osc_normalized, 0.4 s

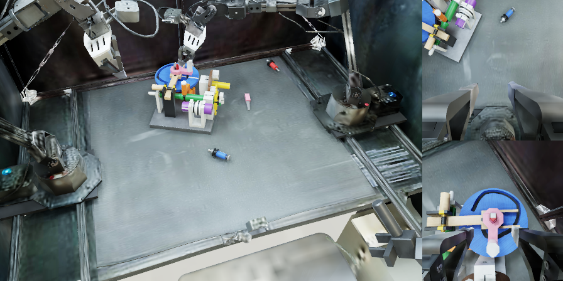R 270 34 177, 23 44 -87, 88 -47 0, 52. L 19 240 349, 0 -38 -93, -100 0 1, 34. Camera -712 228 864, 64 -19 -74, -29 -96 0

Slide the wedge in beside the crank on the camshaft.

[-0.117, -0.164, 0.249, -0.262, -0.129, 0.298, -0.73, 0.000, 0.000, 0.000, 0.000, 0.000, 0.000, -0.11]
